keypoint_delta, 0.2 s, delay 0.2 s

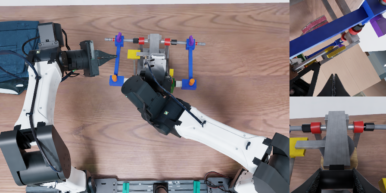R 26 679 334, 4 43 90, 100 0 -4, 32. L -98 660 363, 86 39 31, -9 -49 86, 0. Camera 891, 0 94 33, 100 0 0

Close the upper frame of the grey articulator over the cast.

R499502500487501500513501499 L500500500500500500500500500
